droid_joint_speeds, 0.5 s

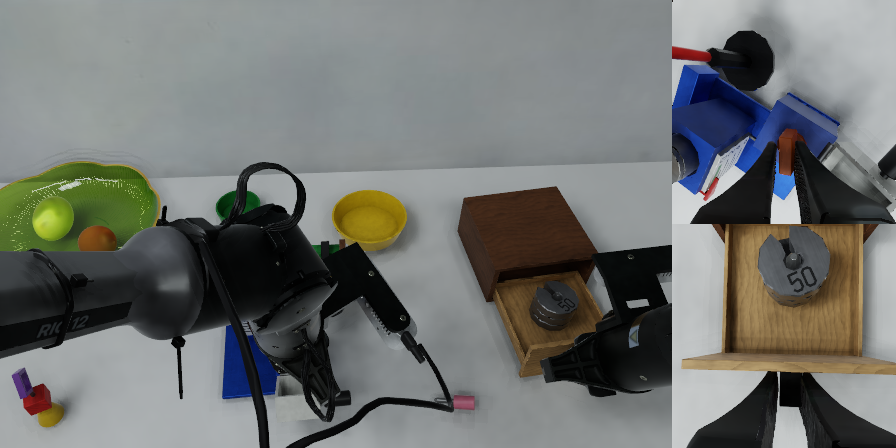R joints 18 88 -34 1 20 10, 284 -220 34, 38 5 -92, 12 -99 0, 14. L joints -41 105 -64 21 42 0, 308 72 57, 33 4 -94, -80 -51 -30, 12. Camera 8 25 540, 69 0 -72, -3 -100 -3

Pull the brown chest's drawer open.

[0.02, 0.00, 0.00, -0.04, 0.00, 0.06, 0.68, 0.02, -0.01, 0.01, -0.02, -0.03, -0.02, 0.76]
